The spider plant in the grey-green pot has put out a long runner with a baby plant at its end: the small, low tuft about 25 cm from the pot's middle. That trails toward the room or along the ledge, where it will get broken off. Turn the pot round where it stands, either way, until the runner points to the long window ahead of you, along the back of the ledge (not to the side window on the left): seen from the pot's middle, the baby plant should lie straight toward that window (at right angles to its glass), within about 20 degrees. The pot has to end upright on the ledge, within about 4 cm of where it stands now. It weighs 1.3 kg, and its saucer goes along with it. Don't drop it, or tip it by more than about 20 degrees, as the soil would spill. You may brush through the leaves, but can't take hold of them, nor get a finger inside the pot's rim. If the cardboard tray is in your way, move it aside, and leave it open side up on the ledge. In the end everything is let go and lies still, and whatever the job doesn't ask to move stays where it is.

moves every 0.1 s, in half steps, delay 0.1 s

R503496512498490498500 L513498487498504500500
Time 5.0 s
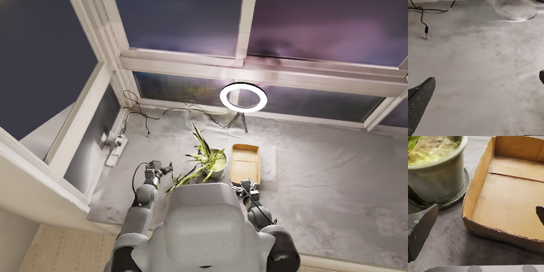C557 R540824380486555582599500517101e575767234 L435817411509556582600496492100e410775257

R507492524498478496500 L527496475498508500500
R516482545498464490500 L550494456496514502500
R519482555495452488500 L568494445494516504500
R519478567495448486500e632464632 L582492446494520502500e465482488
R517482569493446486500e621452647 L586492450494520502500e460480498
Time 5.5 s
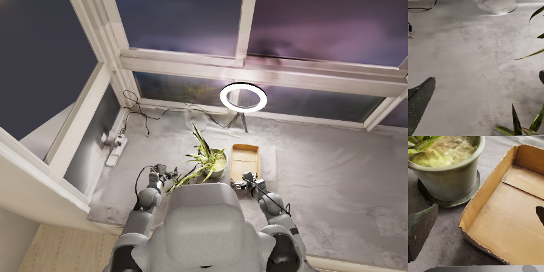C557 R541821387465560572588496547101e593764250 L446816402516559579598497482100e408773253

R505488564493444486500 L584496458494522504500
R503492564493444486500 L590496464494522502500
R497498562493444486500 L585496476494520502500
R497500562495446486500 L587498484494520502500e482498547
R491504556493446486500 L588502494494520502500e481498561
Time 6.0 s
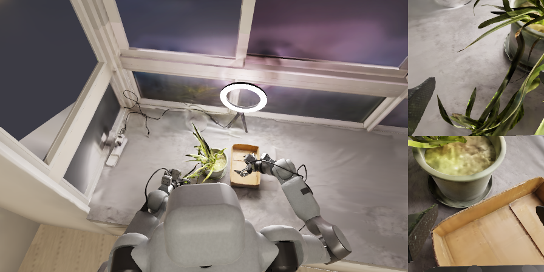C557 R542818401441569542551492585101e610753287 L467816393528564572594497466100e402771257

R489506557493446486500 L584508498494522504500
R480510553493446486500 L578514506494522504500
R480514549491446486500 L577516512494520504500
R476514543491448488500 L567518521494520504500
R480514539493452488500 L563518523494520504500
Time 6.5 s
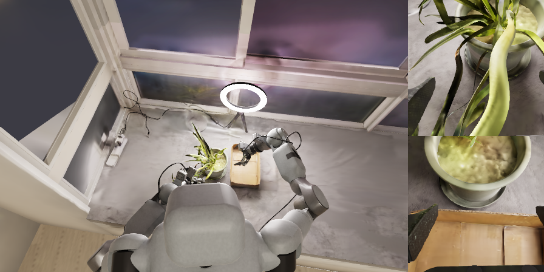C557 R537820413437577504500494600101e596747324 L488819394539568562586497449100e398770275

R487514527494464490500e413440606 L541516524496514504500
R491510520494474492500e422442582 L529512519498512504500
R510510510496488492500 L516508509498506502500e492486538
R506504504 L506502504e491488522
R510504498
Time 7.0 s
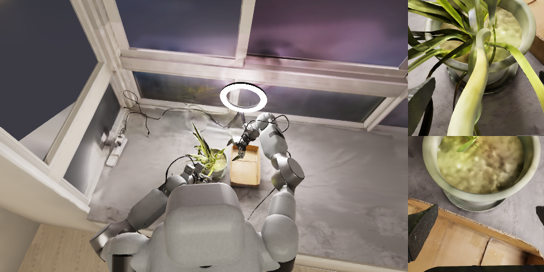C557 R533822419442581486474498596101e577736346 L497821397543571556581497441100e397767290

R504502498
R502502498
R502502498
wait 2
R490528494 L504528506
R478556491 L509554514
R476552491 L508552508
R474548491 L515550515e508492536
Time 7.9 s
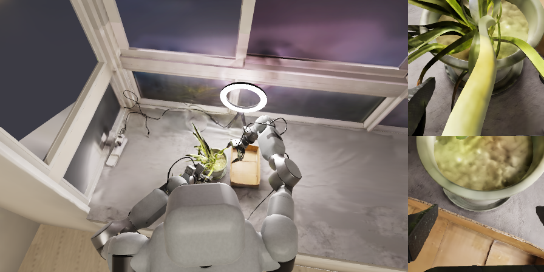C557 R531829417443581485473499596101e574738346 L498828399543571556581497441100e398767293

R470554495 L523556527e516494547
R472546493 L515548521
R476532493 L513534517
R480524499 L517524521
R472512495 L523502517502502498500e509494528
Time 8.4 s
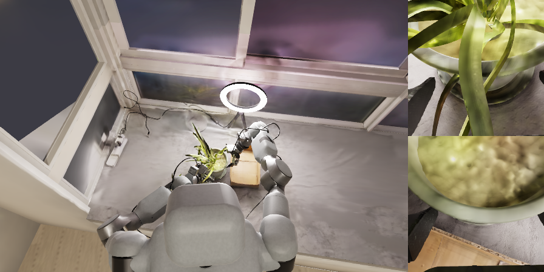C557 R525839415443581485474499597101e567740347 L502838404543571556581497441100e402767299

R470500495500498504500e500498500 L527484511504502496500e499488524
R470486499502496506500e506494502 L527464511506502494500
R468478499502494504500 L533448515508504492500
R466470496502502508500 L531444515506512494500
R466468494500512510500 L527446513504520494500
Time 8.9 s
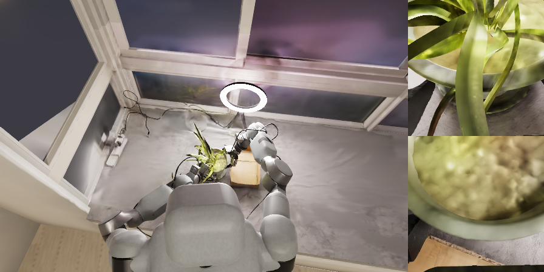C557 R524839415443581486475500597102e570741346 L503838406544571555580497440101e402764304

R459468488503522514500 L525452513504530496500e470452553
R453466486503528518500 L521460515504538498500e471440567
R449462484505530520500e581520434 L521464515502542500500
R447460484505530520500e569518435 L521466513502542500500
R445462483505530518500 L523472511500542498500
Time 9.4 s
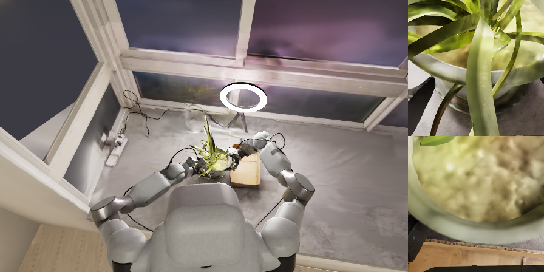C557 R525838411438578502503500600103e590746331 L503833408556573540560497420101e396753316

R443462483505530518500 L522480509500542500500
R441458487507530520500 L525482511502542502500
R443458487507532520500 L528482509500544500500
R443458489507532518500 L530484507500544502500
R444454491509532518500 L530486507500542502500
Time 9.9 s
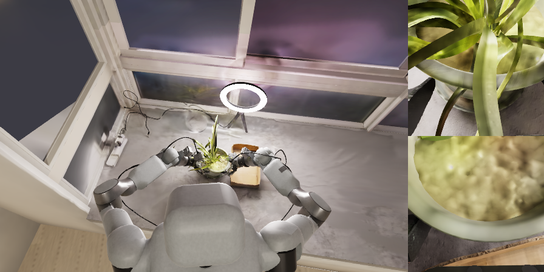C557 R523838406438575525537499593103e602752312 L500833410562576517529497404101e400743330

R444450495511532518500 L532486507500542502500
R446450495511532516500 L532488505500542504500
R446450499511532516500 L534490506500542504500
R446448500511534516500 L532492507500542502500
R444450505511526516500 L530496505500534502500
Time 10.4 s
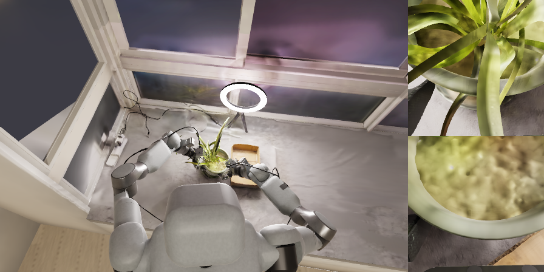C557 R520838402449572548566498575103e604758296 L500833414559581496495498400101e416736343

R446452506511518516500 L528500499500524502500
R458464510509508512500 L526506497500514498500
R464474510506500510500e496502506 L524510495500506498500
R468478509504498508500e501496512 L524508493
R476486507502498506500 L526506489
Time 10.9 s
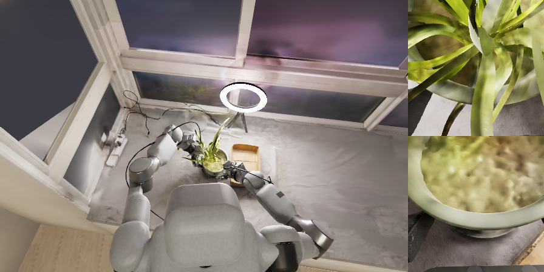C557 R517838402453568556575498566104e601762290 L498836416555583489483498402101e431734347

R480492503 L525506487498502496500
R482494501 L521506487
R484496501502498504500 L517506487
R486498499 L516506489498502498500
R486498499500500502500e505492512 L514504489
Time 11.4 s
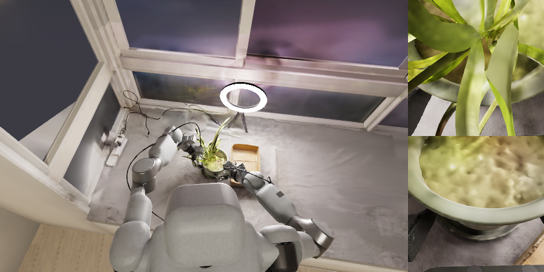C557 R517839402453568556575498566103e601762291 L499838416555583489483498401101e434735347

R488496501e507492512 L516502489
R488494501 L516502489
R488492501 L516502489
R488492501 L516502489
R488494501 L516500489
R488494501 L516500489
R488492501 L514502489
R488492501 L514502489
R500500492 L498504494500502500500
R509506484500500500500 L482508499500500502500
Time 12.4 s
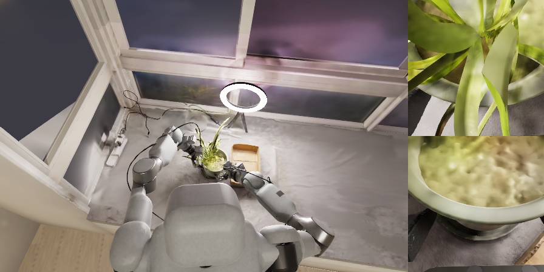C557 R517839402453568556576498565103e603760292 L499838416555583489483498401101e432735347

R521498481498490498500 L472500495500490500500
R527484485496480498500 L464490492498480498500
R533482511498468496500 L477490477498468492500
R525492525498456494500 L505492468499458488500
R528500537498452492500 L514498451499454488500
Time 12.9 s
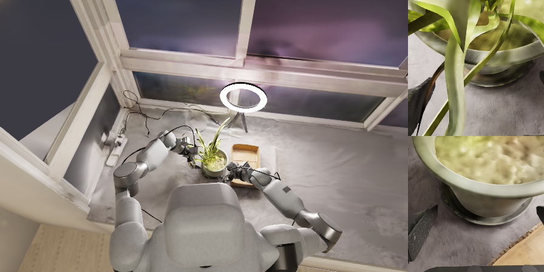C557 R521838398443570543561500580102e607754297 L492837416558581501504498400101e414737341

R530500541500452492500 L518496451501454488500
R526500543500452490500 L524494451501454488500
R520502543498452490500 L524496453501452488500
R514498547500452490500 L524496457504452490500
R514500547499454488500 L524498457504452492500
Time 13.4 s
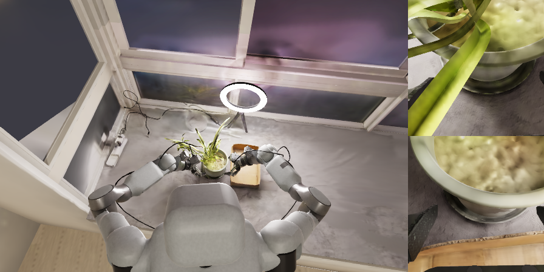C557 R526838406435575512516499599102e599747321 L494837409558576531549499413101e394747321

R512500543499454488500 L528496461504452492500
R510498544501456488500 L528498465502454492500
R506504536502468490500 L529504475502464492500
R501510528502478492500 L527508485502474494500
R507510514500490496500 L512506495500486498500
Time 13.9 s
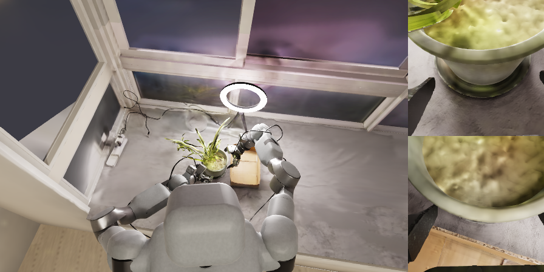C557 R527838415441580487476498597102e574740345 L499838403544571554579498438101e396760305

R508502508 L506502498
R512502503 L496498504
L496500502
L496500502
R496498500 L496500502
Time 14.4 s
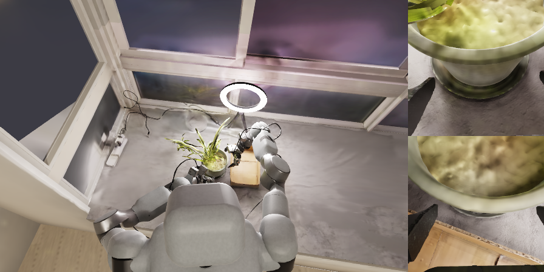C557 R528839416443581486474499597102e566738349 L501838402543571556581497441101e398763303

R496498500
hold
hold
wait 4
R486504499 L511506514
R472510495 L519510527
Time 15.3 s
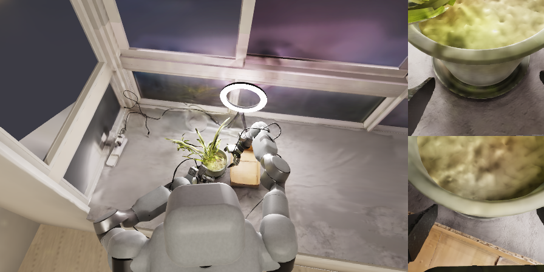C557 R527839416443581486474499597102e566738349 L501838403543571556581497441101e398763303

R466506494 L527494525502502498500
R468498491500496502500 L527480515504502496500
R468486495500494506500 L527466511506502494500
R462476496500494508500 L535452512508504492500e495486522
R464470492500502508500 L531448511506512492500e485472533
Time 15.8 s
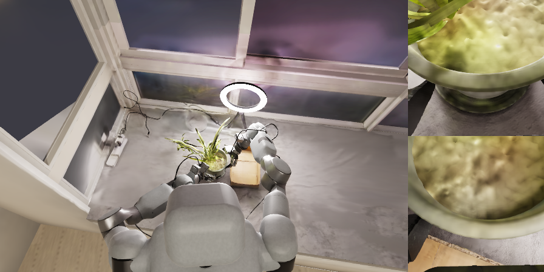C557 R524840415443581486474499597102e569739347 L503838406543571556581497442101e401762306

R464466492500510510500 L529446513506520494500
R457466488503518514500 L527450515504530496500
R453468484503526516500e588514446 L525458515502538498500
R447466482503530518500e583512440 L521464513502540498500
R445464481503528516500 L522466509502540498500
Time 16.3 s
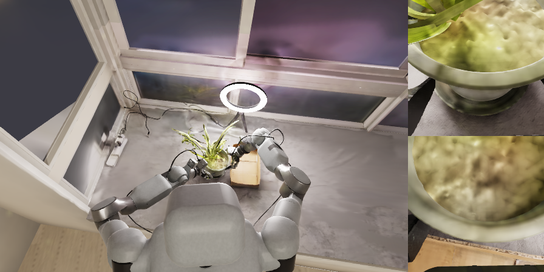C557 R525837412439579497495500600103e587742336 L503834407553572544566497425101e396754315

R443464481505528518500 L524472507500540498500
R443462485505528520500 L528474509500540498500e515452561
R443462487505528520500 L530480509500542498500
R443460487507530518500 L530480507502542500500
R441458489507530518500 L530482505502542500500
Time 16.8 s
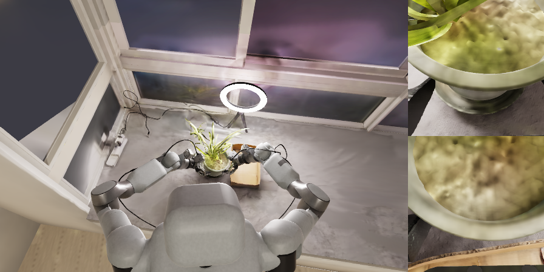C557 R523838407437576519528499596103e601746320 L501833410561575523539497408101e397742328

R441456489507530518500 L532484503500542500500
R442454493509530518500 L532486505500542502500
R442452497509530518500 L534488502500542502500
R444450499509530516500 L534490502500542502500
R444450501511530516500 L532492503500540504500
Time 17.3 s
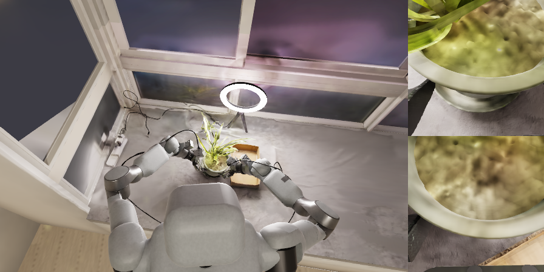C557 R521838403444572541558499582103e607751304 L500833413561579502507498400101e410736340

R446450504511524516500 L532494499500532502500
R446454508511518516500 L532496497500526500500
R455464512509508512500 L526504495500514498500
R461472514506500510500 L522508495500506498500
R465472514506498510500 L522506493
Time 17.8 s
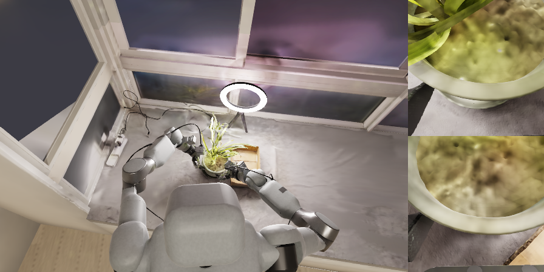C557 R518839401452570552572498569104e606756296 L500835415556582491488498401101e425733347

R470478511506498508500 L522502493
R474482509504498506500 L520502491
R478488509504498506500 L518502491500502498500
R482492507 L518504491
R484498503502498502500 L516504489
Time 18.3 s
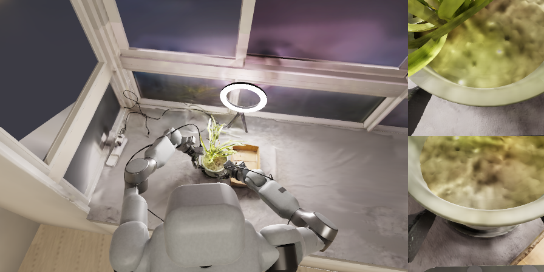C557 R518839402450569553572498569104e606756296 L499837416556582492489498401101e427734346

R486500501e501496512 L512506489
R484496501e501496512 L512504489
R486496501 L513502487
R486494501 L513502487
R486494501 L513502487
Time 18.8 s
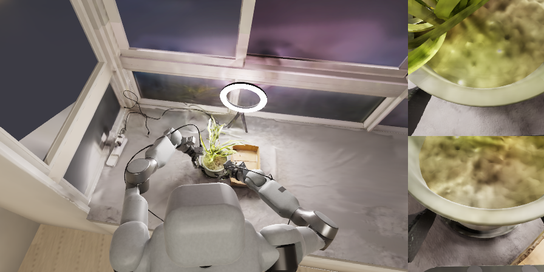C557 R518839403450569553572498569104e606755297 L499838416557582492488499401101e427735346

R486494501 L513502487
R486494501 L513502487
R486494501 L513502487
R486494501 L513502487
R500502492498500502500 L494504492498502500500
R513508483498500500500 L476508497498500502500
R523488473 L466490500
R528466467 L462468502
R538440462 L458442508
R546428454 L456426508
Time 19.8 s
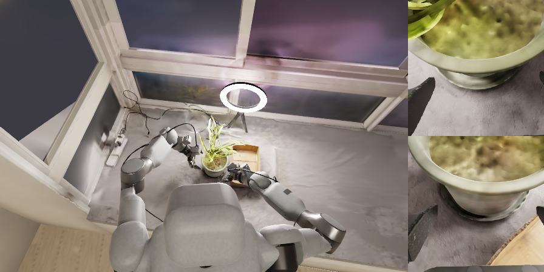C557 R522835396450569552572499570102e612750292 L492835416556583491489497401101e421732346

R552426448 L450424510
R547428444 L448426510
R534454460 L464450508
R517476479 L482474505
R507488488 L492488500
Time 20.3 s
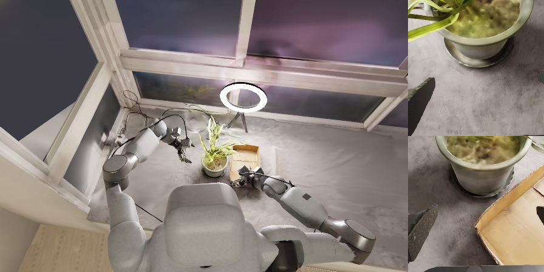C557 R534821385450569552572499570102e625734283 L481820418556583492488498401101e409724345

R510490494 L492490500
R510490494 L490488504
R512490493 L490488502
R512490493 L490488502
R508494496 L492492502
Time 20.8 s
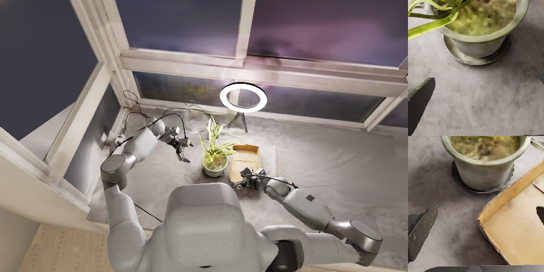C557 R536819382450569552572499570102e627730281 L478818418556583491488497401101e407724345

R504496500 L498494502
R502498504 L500496502
R502498506 L500496502
R502498506 L500496502
R502498504
R502498504
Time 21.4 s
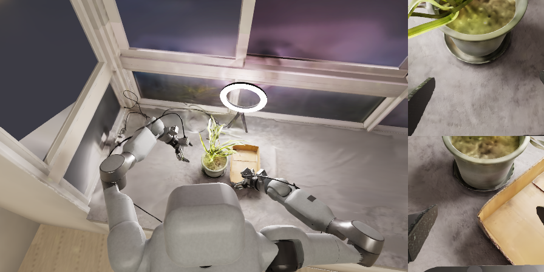C557 R537818381450569552572499570102e627728281 L478817418556583491488497401101e407723345

hold
hold
hold
hold
hold
